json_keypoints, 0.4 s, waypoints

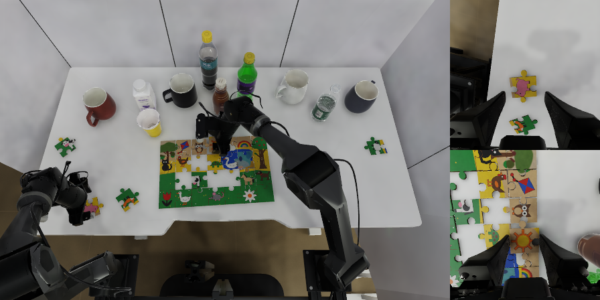R 379 13 28, 0 29 -96, 100 2 0, 55. L 181 393 35, 0 2 -100, 97 25 0, 73. Camera 0 -8 850, 39 -1 -92, -1 -100 0
{"right": {"points": [379.9, -22.3, 142.8, 342.0, 12.2, 28.0, 416.8, 13.6, 28.1]}, "left": {"points": [181.0, 390.7, 155.2, 225.9, 404.5, 35.4, 135.8, 381.4, 35.1]}}

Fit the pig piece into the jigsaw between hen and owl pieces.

{"right": {"points": [380.1, -13.9, 137.5, 344.2, 19.6, 22.8, 412.7, 22.9, 22.8]}, "left": {"points": [176.3, 396.9, 147.1, 219.9, 412.2, 26.7, 130.9, 382.1, 27.4]}}
